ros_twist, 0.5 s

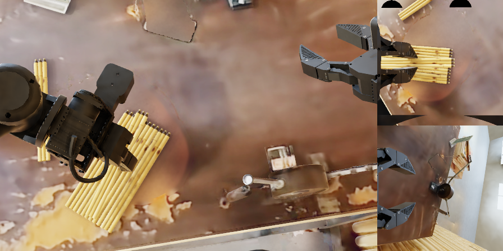R 479 -324 164, 75 26 -61, 35 -94 4, 73. L 356 76 45, 0 0 -100, -56 -83 0, 23. Camera 146 -34 857, 30 -4 -95, -17 -99 -1

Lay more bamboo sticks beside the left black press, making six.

right_twist: {linear: {x: 0.001, y: 0.067, z: -0.019}, angular: {x: -0.22, y: 0.05, z: 0.41}}
right_gripper: {position: 0.062}
left_twist: {linear: {x: 0.113, y: 0.083, z: -0.003}, angular: {x: 0.00, y: 0.00, z: 0.42}}
left_gripper: {position: 0.017}
